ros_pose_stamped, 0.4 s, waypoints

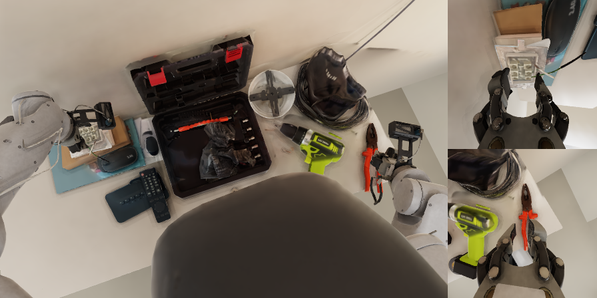R 225 -467 97, 54 -24 -80, -48 -87 -6, 24. L 541 299 109, 13 -2 -99, -99 6 -14, 48. Camera 170 12 1007, 23 -8 -97, -33 -94 0
right_pose: {position: {x: 0.2249, y: -0.4675, z: 0.0968}, orientation: {x: 0.917, y: -0.246, z: 0.309, w: 0.050}}
right_gripper: {position: 0.0239}
left_pose: {position: {x: 0.5413, y: 0.2988, z: 0.1086}, orientation: {x: -0.685, y: 0.726, z: -0.052, w: 0.044}}
left_gripper: {position: 0.0483}

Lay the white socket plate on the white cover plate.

right_pose: {position: {x: 0.2249, y: -0.4674, z: 0.0968}, orientation: {x: 0.917, y: -0.246, z: 0.309, w: 0.050}}
right_gripper: {position: 0.0256}
left_pose: {position: {x: 0.5416, y: 0.2990, z: 0.1089}, orientation: {x: -0.684, y: 0.726, z: -0.052, w: 0.050}}
left_gripper: {position: 0.0633}
